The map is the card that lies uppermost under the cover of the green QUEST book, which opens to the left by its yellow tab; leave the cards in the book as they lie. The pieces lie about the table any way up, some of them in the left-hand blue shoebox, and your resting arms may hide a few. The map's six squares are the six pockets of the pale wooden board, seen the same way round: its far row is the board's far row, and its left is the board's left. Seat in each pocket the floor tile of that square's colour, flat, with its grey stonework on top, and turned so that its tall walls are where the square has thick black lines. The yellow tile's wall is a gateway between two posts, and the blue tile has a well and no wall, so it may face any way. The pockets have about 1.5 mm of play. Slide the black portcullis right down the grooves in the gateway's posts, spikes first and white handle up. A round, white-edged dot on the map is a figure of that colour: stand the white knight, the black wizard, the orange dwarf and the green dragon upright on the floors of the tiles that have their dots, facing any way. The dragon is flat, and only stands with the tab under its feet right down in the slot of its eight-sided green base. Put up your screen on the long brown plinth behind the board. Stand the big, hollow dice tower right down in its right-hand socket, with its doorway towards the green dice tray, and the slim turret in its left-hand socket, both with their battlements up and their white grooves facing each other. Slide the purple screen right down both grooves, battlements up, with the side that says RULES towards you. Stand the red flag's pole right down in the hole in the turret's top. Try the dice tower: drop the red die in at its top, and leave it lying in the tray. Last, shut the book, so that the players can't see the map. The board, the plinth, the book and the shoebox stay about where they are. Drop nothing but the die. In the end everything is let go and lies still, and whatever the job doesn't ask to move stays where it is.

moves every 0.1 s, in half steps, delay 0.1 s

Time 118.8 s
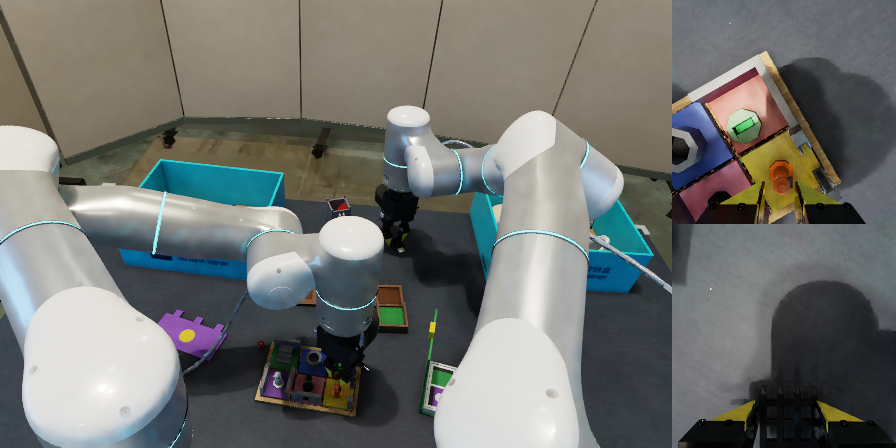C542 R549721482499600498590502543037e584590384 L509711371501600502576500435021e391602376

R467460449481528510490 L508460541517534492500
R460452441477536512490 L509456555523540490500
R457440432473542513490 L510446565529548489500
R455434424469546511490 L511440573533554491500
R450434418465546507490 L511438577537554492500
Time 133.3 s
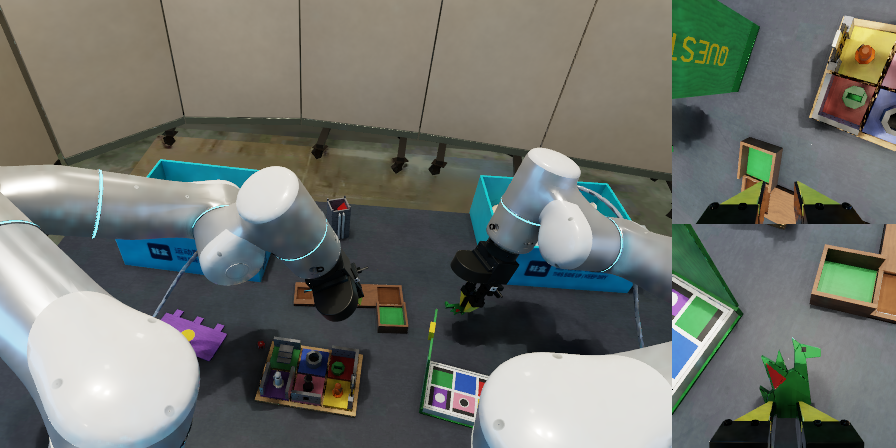C542 R578705414472595485470506595015e648595318 L517683402544588520413547486020e378586359

R378448550501476528500 L479462596500474462500
R378450550501476530500 L482468586499478466500
R380450545501478530500 L486476568498484474500
R382450547503480528500 L487482555498486480500
R391454542502482526500e474560563 L493488537499492486500
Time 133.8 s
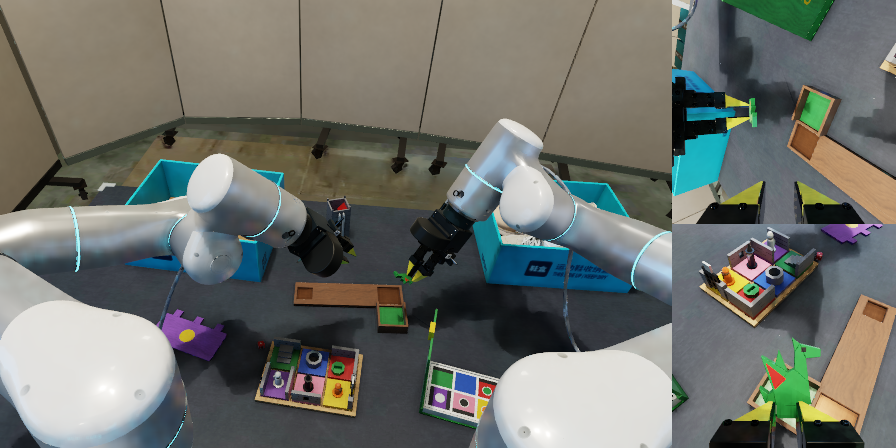C542 R547693424452585476449496586015e644607334 L515673422564571530435571473020e369604351

R401458539502484526490e473560557 L494494523499496490500e493534493
R423466535504488522490 L495500513
R442474527503492516504 L496502504
R461482518501494510500
R477488512501496506490
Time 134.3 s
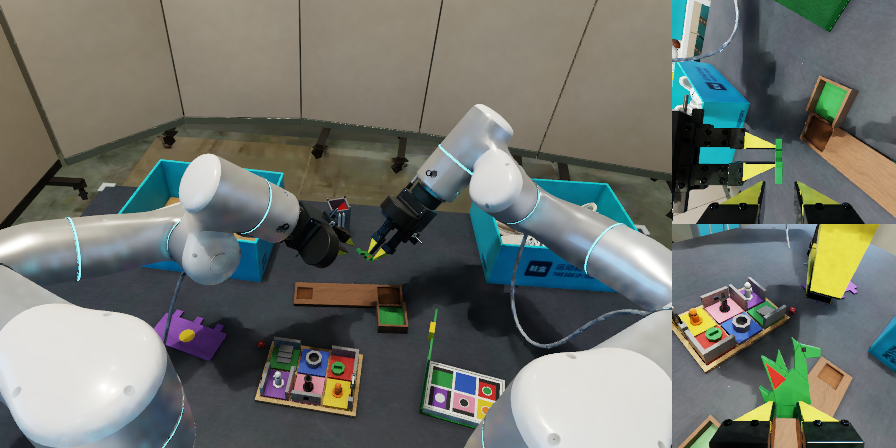C542 R526685431441576471441484579015e638617346 L514671426567567532440575472020e367610349

R491494507
R498496504500502502504
hold
R500498502500500502490
hold
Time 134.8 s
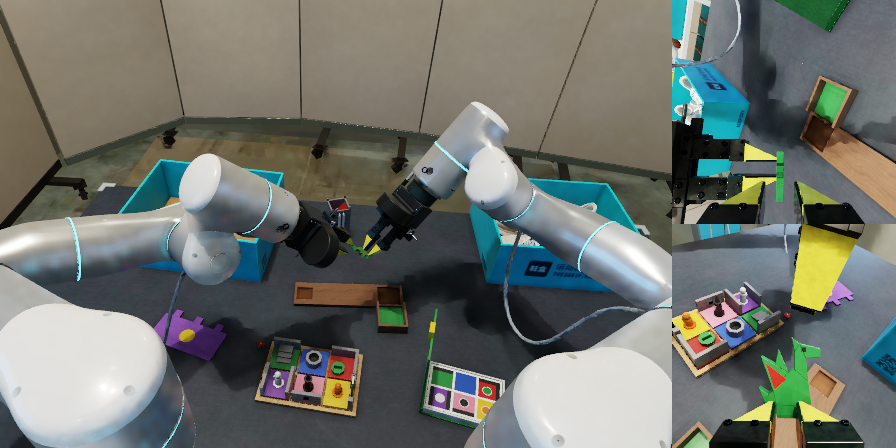C542 R524684432440575471440482578015e637619348 L514671426567567532440575472020e367610349

R500498502498500500504
hold
R500500502500500500490
hold
R500500500500500500504
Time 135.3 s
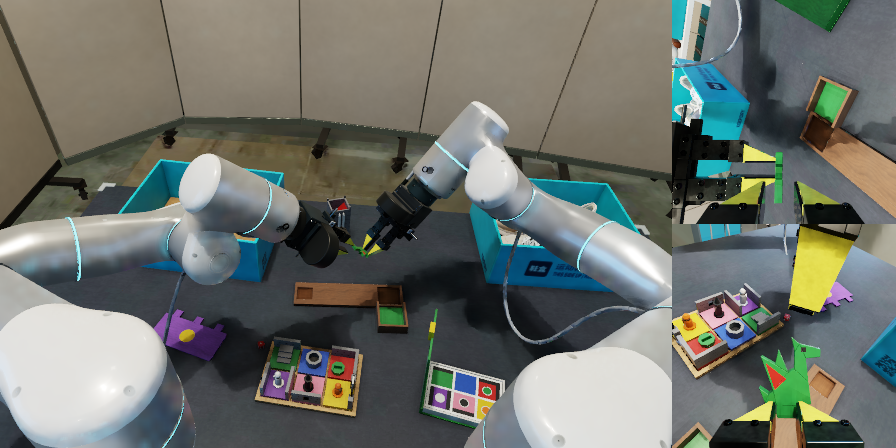C542 R524683433440574471440483578015e637619348 L514671426567567532440575471020e367610350

L504506502
L509510505
R500500500500500500490 L521520508
L531526511
R502500500500500500504 L533530511
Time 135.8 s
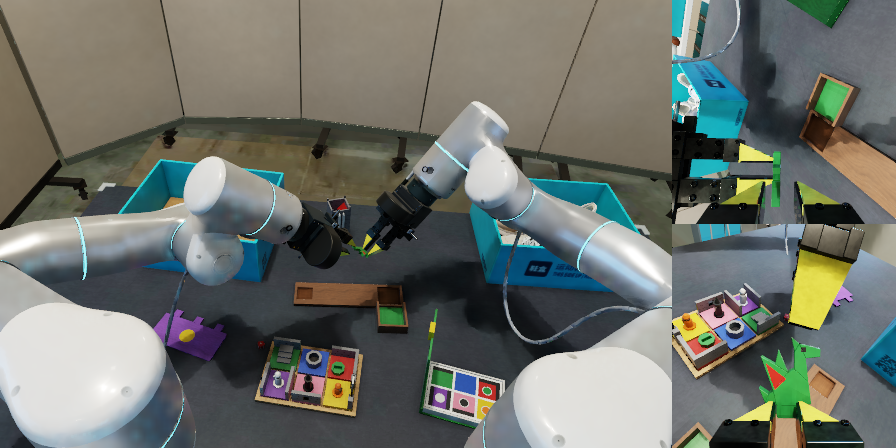C542 R524683433440574471440483578015e637619348 L516674428567567532440575471020e369611352

L531528511
L523520510
L517514506
R500500500500500500490 L508506503502500500479
R500500500500500500504 L506502499502500500479
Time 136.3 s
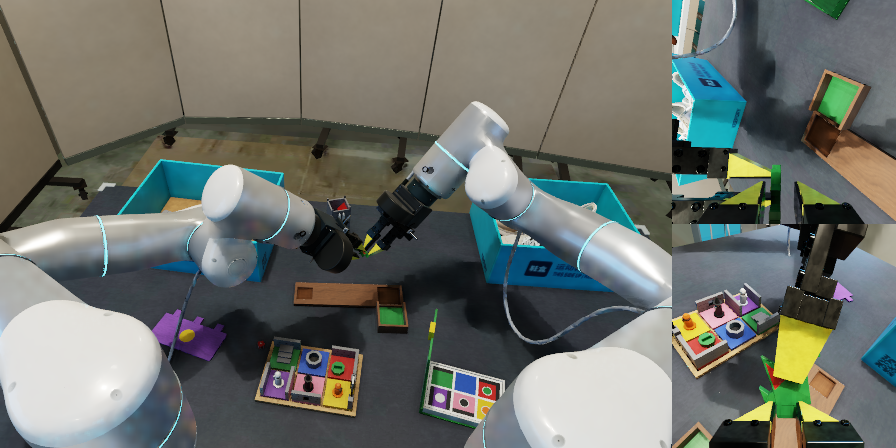C542 R524683433440574471440483578015e637619348 L521679430567567532440575471014e373614358

L504500498500500500492
L504500498500500500495
L504500498500500500495
L504500498500502500495
R500500500500500500490
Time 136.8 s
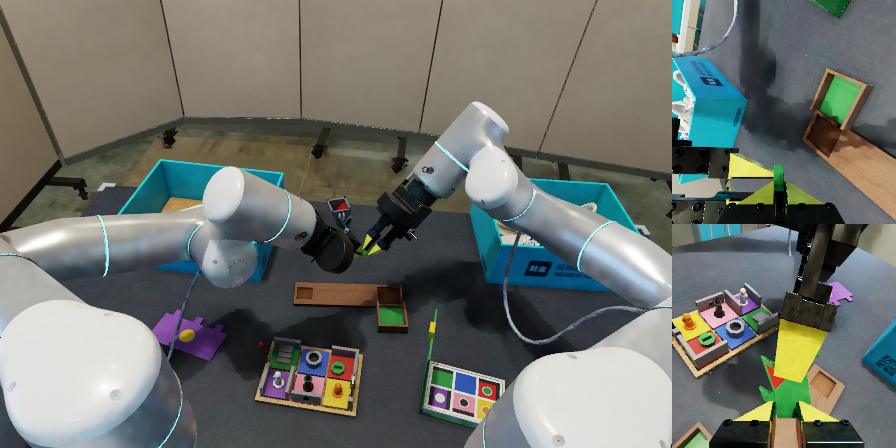C542 R524683433440574471440483578015e637619348 L521679430567566533440575471006e373614359

hold
R500500500500500500504
hold
R498500500500500500514
R498500500500500500510
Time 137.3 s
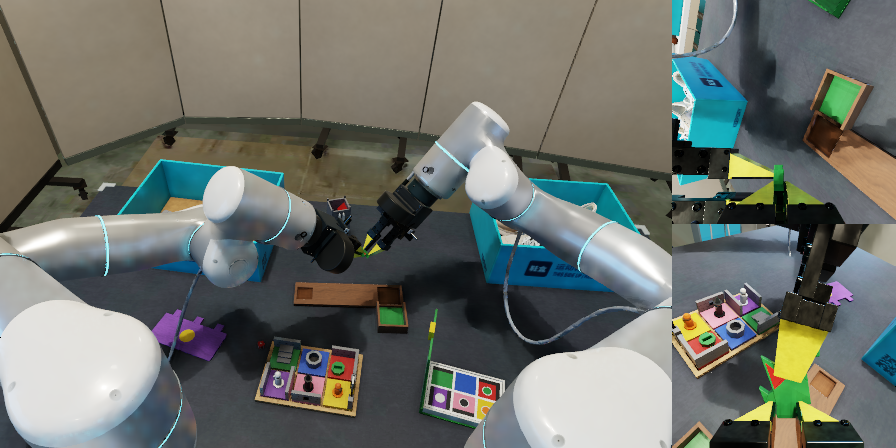C542 R524683433440574471440483578016e637619348 L521679430567566533440575471006e373614359

R504492502500500500505
R511486505
R517478514500502498500
R522472522
R512482539501504490500
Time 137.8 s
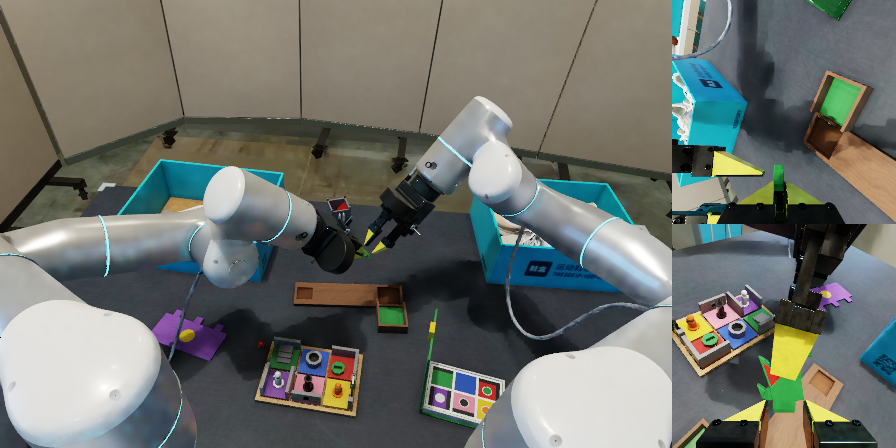C542 R526680434440575470440483578024e636616349 L522679430567566532440575471006e373614359

R499496550502506484500
R480508566504508478517
R476516583505512471517
R468518605507516465527
R461514620508520459518
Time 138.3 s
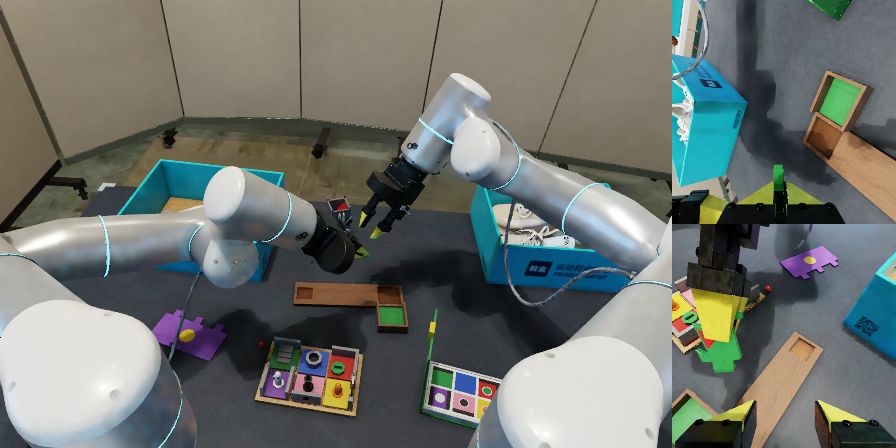C542 R524681449453585477445492583043e626608360 L522679430567566532440575471006e373614359

R458512630512520459526 L498504496498498500495
R456512635514520458519e364466589 L497508490494496501495
R462518630512522461512 L494516474484490503495
R462520626513522465500 L488524461476486506495
R472524607513520471500 L487530445471482509495
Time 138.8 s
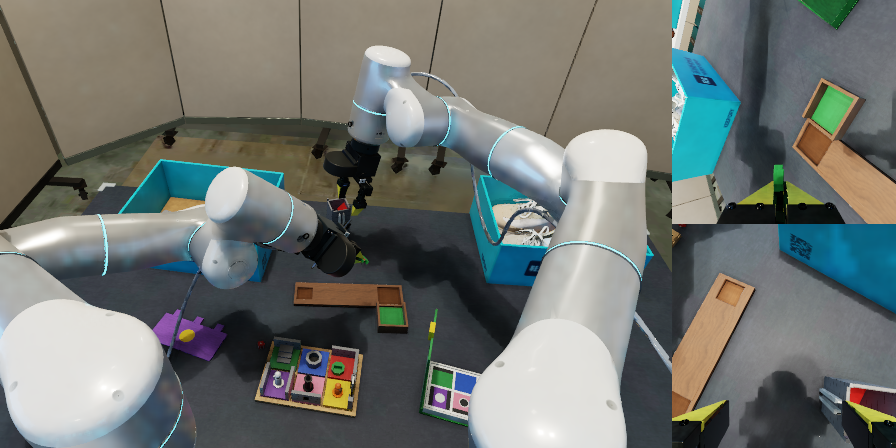C542 R514687479484598491461502592075e596598381 L521682427565570530441571461006e373612359

R476528589512516477500 L486536435465476509495
R486528562509512485500 L484542419459470514495
R492528543505508489500 L481548409453466516495
R502524524503504494500 L483550405456466518495
R503522512 L485552403456462520495
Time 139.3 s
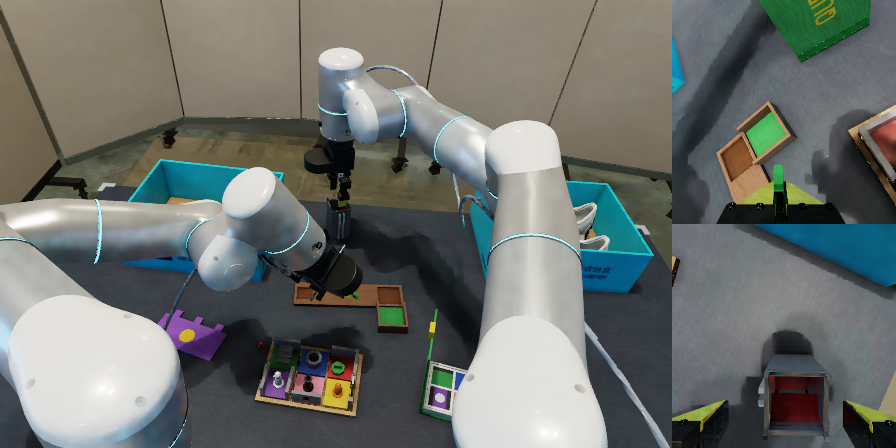C542 R508694495500600500470500595076e574600389 L515693409549586517453542422006e375600360

R506514503 L485550407460464520495
R506506501 L488548413464466519495e529480527
L487542429472472519495
L490534441477476516495
L494532458485484511495
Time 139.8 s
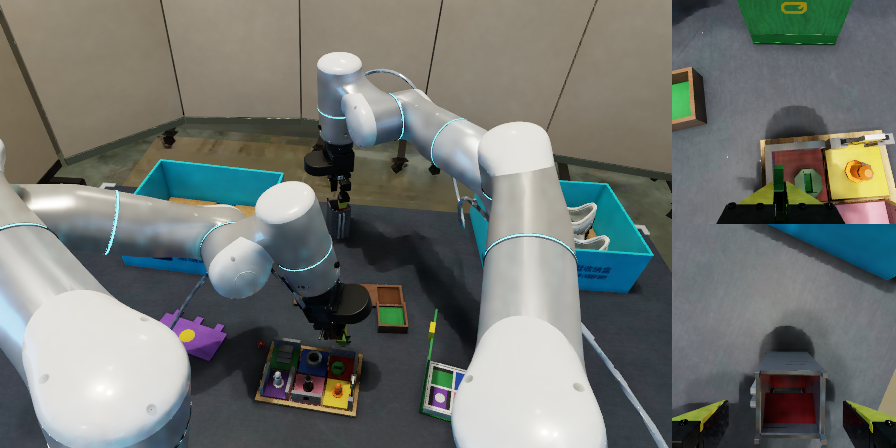C542 R509696496501600500471500596076e573601390 L511705389531595500480507402006e381593365

L495532470491492509495
L495530484494496505495
L497528494
L498518500
L498508498
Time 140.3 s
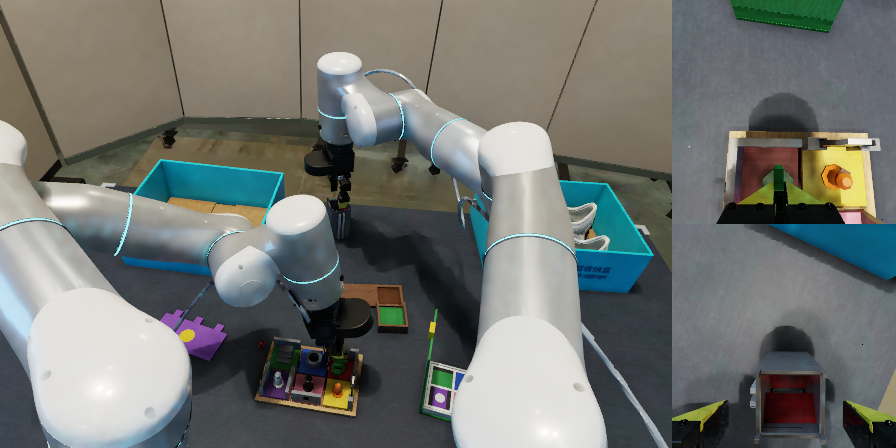C542 R509696496501600500471500596076e573601390 L510711384526596496486500401006e385593369

L500502500
hold
L500510500
L498518502
L498522500
L498522500
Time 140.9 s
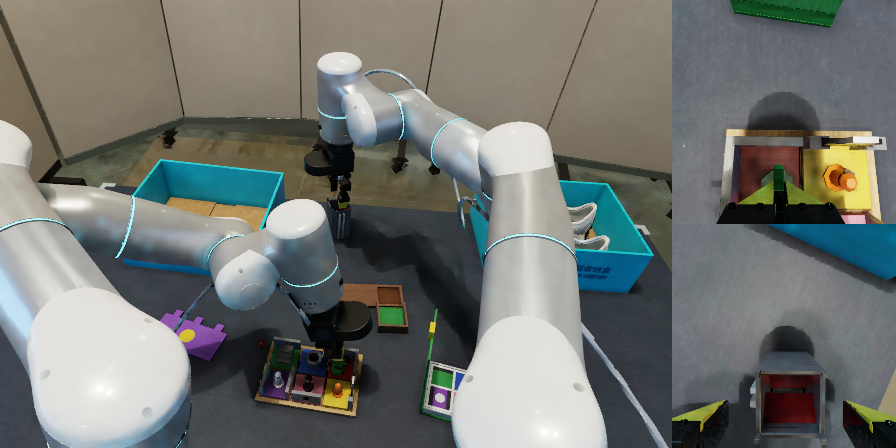C542 R509696496501600500471500596076e573601390 L510714384526596496486500401006e386594370

L500514498
L498506500
hold
hold
L500506500
L500510500
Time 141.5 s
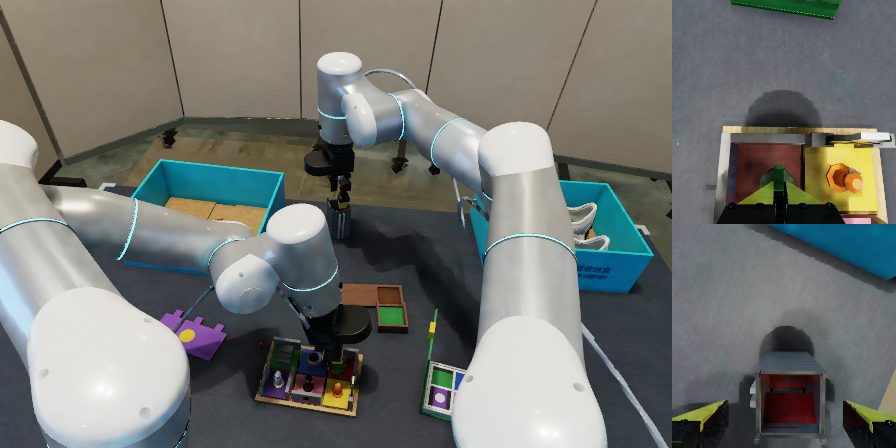C542 R509696496501600500471500596076e573601390 L509716384526596496486500401006e386595371

L500508500
hold
hold
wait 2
R500508500 L500500500500500500514
R500516498 L500500500500500500509
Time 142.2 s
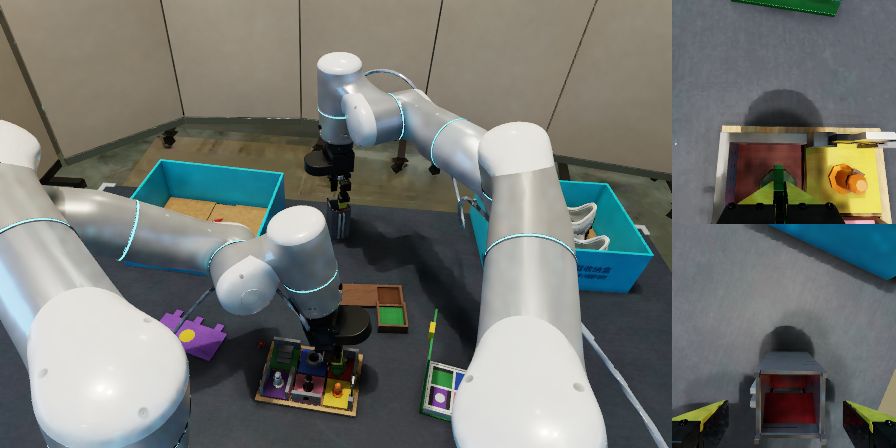C542 R509696496500600500471500596076e573601390 L509717384526596496486500401007e387596371

R502534498498502500500 L500500500500500500505
R502548498
R508554497
R508550497
R508536499
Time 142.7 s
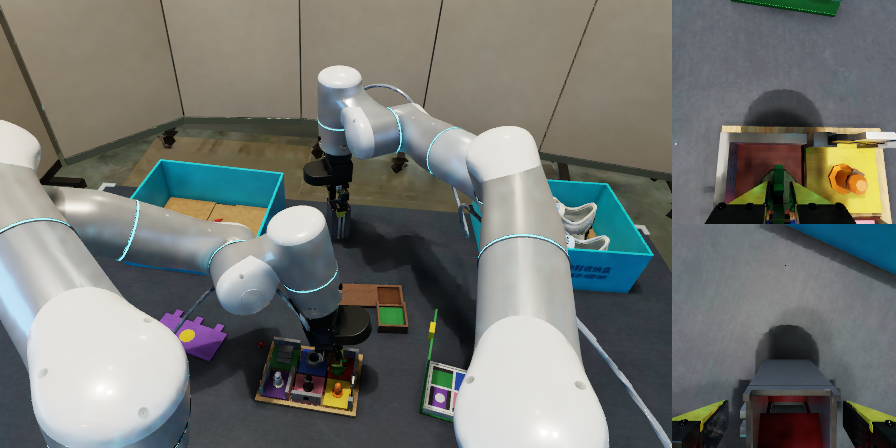C542 R508705496499600500472500596076e570603391 L509717384526596496486500401014e387596371

R508524499
R504512500500500500477
R504504500500500500477
R502500500500500500487
R502500500500500500493
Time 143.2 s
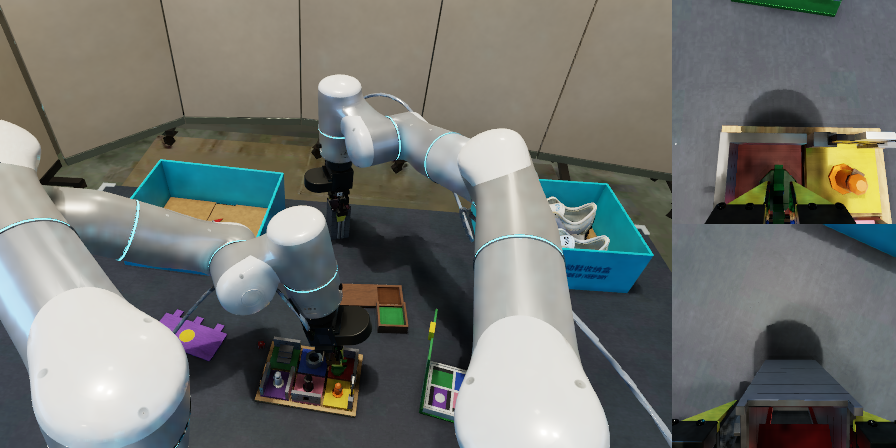C542 R509709496500600500472500596061e569604391 L509717384526596496486500401014e387595371

R502500500500500500493
R500500500500500500493
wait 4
R500492500 L498492500
R500482500 L498484500
R502468496500504500490 L492460503
R501458494500508500490 L487442507
R506460481500518502490 L474422525502500500517
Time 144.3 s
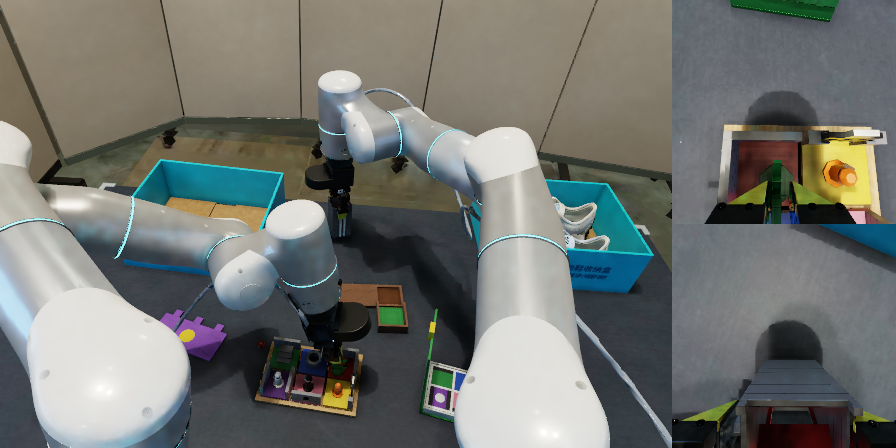C542 R510705495501600499474501597061e572603390 L508713384526597495486499401014e385593368

R511468469502528502490 L463410538504502502517
R523472450500538500490 L456406550504502502526
R526472435498548500490 L455410552504502502518
R533474425500556500490 L445422561504500502512
R538480416500562500490 L438434564504502504500
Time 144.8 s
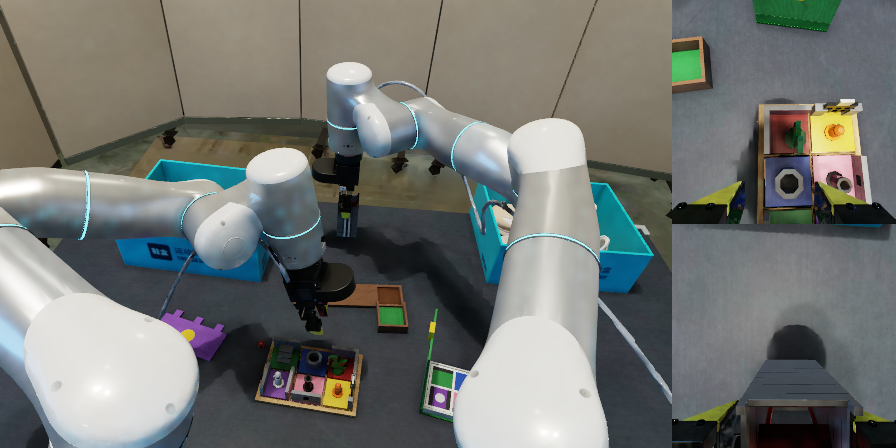C542 R516697485500600500513500599061e585596386 L498693393524597495482499402047e376584355

R542488410500564500490 L427452575504502504500
R542494408500564500490 L421462584504500504500e476496456
R541500404498566500490 L408478593505500506500
R543504404498566500490 L403484601505502506500
R543508406498566500490 L395492604503500506500
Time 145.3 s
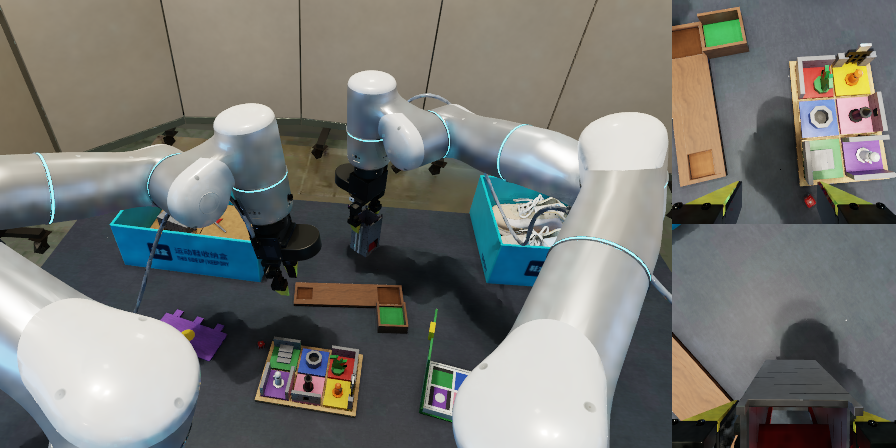C542 R527695465500600501571500570061e603588375 L480684410519598496477501403050e371581345

R545510405498566500490 L392494609503500506500
R542514412498560498490 L390496609503500506500
R540518416498556498490 L389496607503500506500
R531518429498546500490e542494460 L389498607503502506500
R528518439498536500490e539498464 L391498605503502508500e502520518
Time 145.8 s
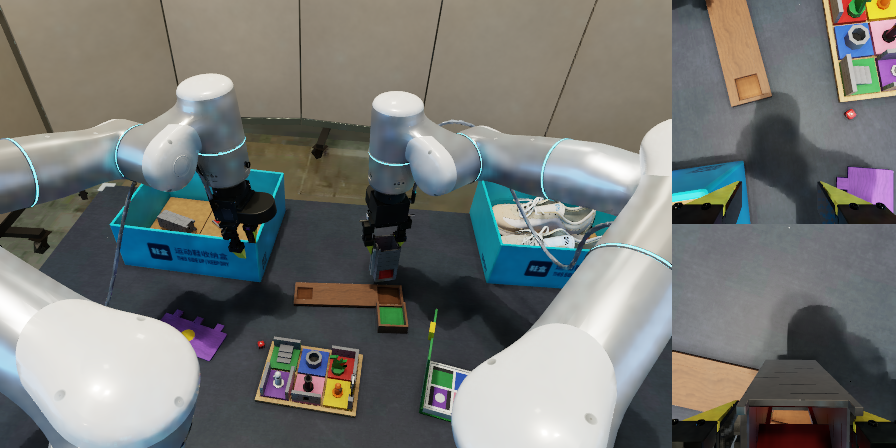C542 R537697446500600501598500518061e615582364 L454683435514599498471502404050e370582344

R516518460500526500490 L391498605503502508500e504522524
R511522471500516500490 L396494608505502506500
R504522484500508500490 L394494608503502506500
R503522492 L391498607503502506500
R500514500 L393504604503500506500
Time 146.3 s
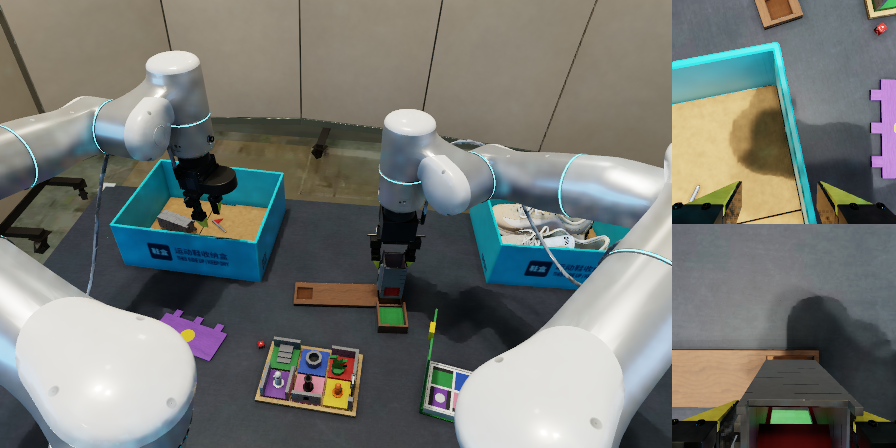C542 R541702438500600501600500500061e620582359 L429683460508600499465502406050e372586350

R498506500 L395508598501500506500
L404522589501502506500
L411532583503500506500
L424548569501500506500
L431556561
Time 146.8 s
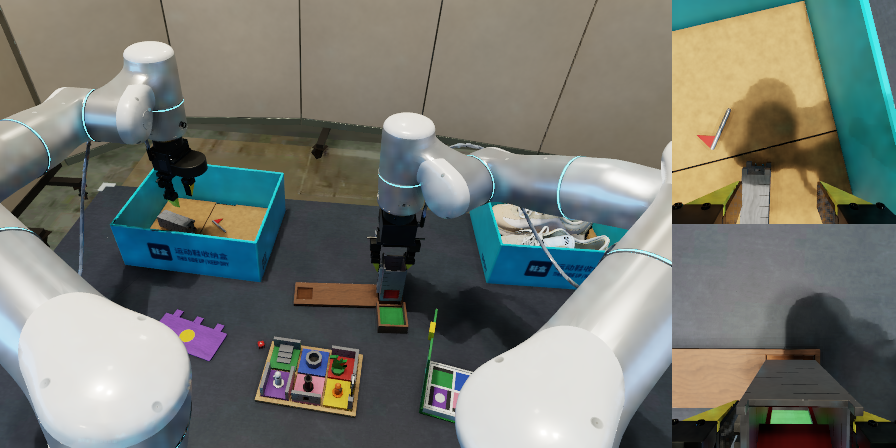C542 R541703437500600500600500500061e620583360 L406688481504600500461501408050e378593361

L441568554500500504500
L444576549
L457570536500500502500
L466558527
L479540514
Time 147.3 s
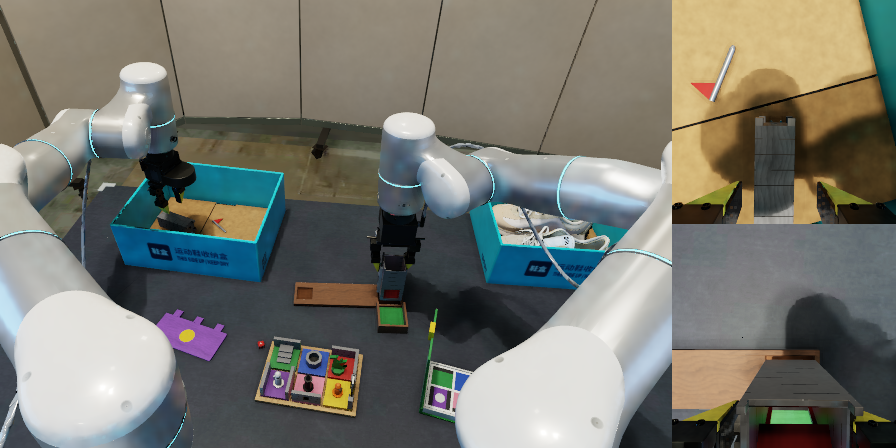C542 R541703438500600501600500500061e620583360 L394705493501600500460501408050e384605370

L490528505
L496512500
L500504500
hold
hold
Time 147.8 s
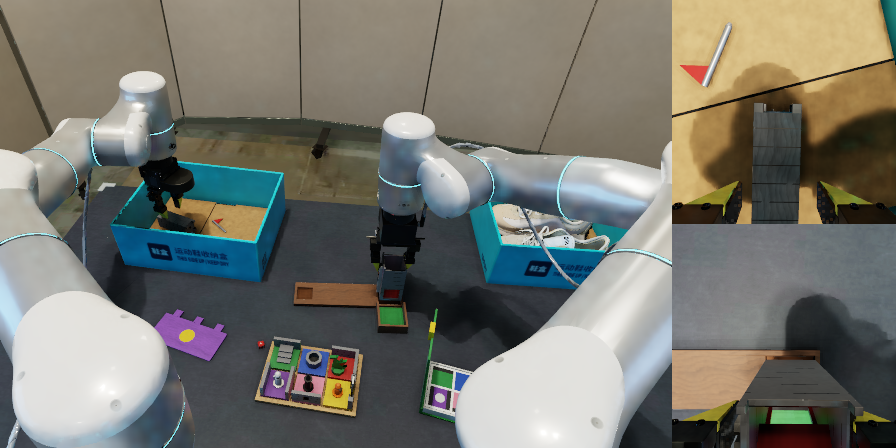C542 R541703438500600501600500500061e620583360 L392709494501600500461501408050e385608372

hold
R500506500
R500512500
R502516498
R504518498
R504518500
R504516498
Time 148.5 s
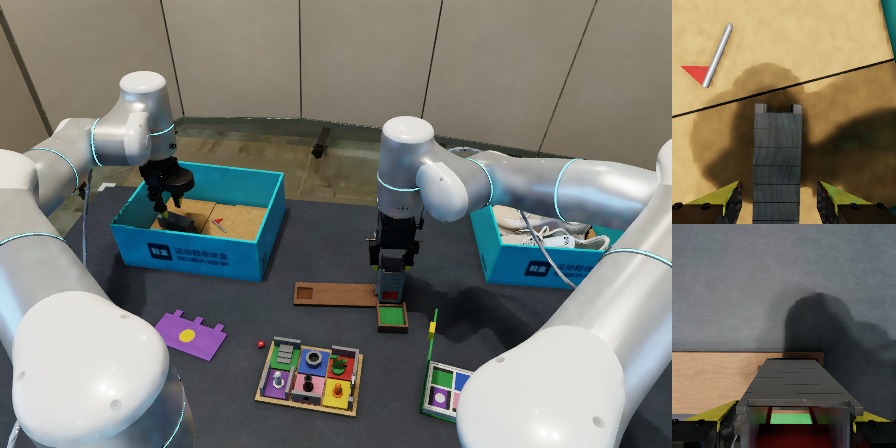C542 R541706438500600501600500500061e620584361 L392709494501600500460501408050e385608372

R504510498
R502506498
R502504498
hold
hold
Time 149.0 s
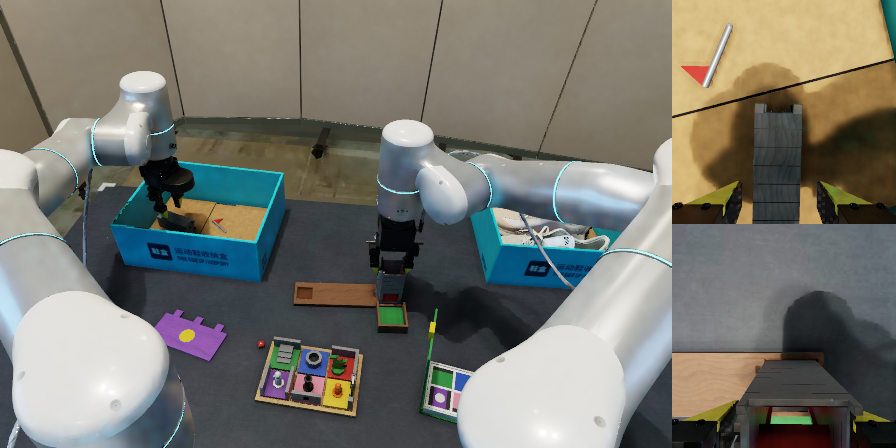C542 R541707438500600501600500500061e620585361 L392709494501600500460501408050e385609372

R502500500500500500514 L500506500
R500500500500500500509 L500514500
R500500500500500500505 L500530500500500502500
L500542500
L502544498
